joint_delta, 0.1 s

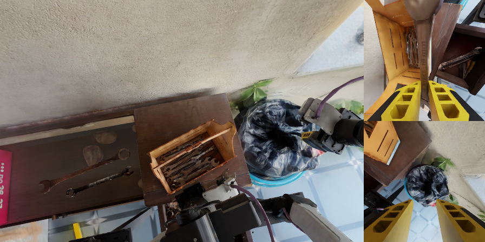R joints -23 68 81 -84 -14 -68, 221 -360 251, 38 11 -92, 70 -69 21, 40. L joints -79 102 103 -83 -18 -3, 117 -22 211, 33 -7 -94, -91 -27 -30, 12. Camera 141 6 758, 31 -6 -95, -19 -98 0

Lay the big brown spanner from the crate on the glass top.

R500500500500500500501 L498492509499483496488
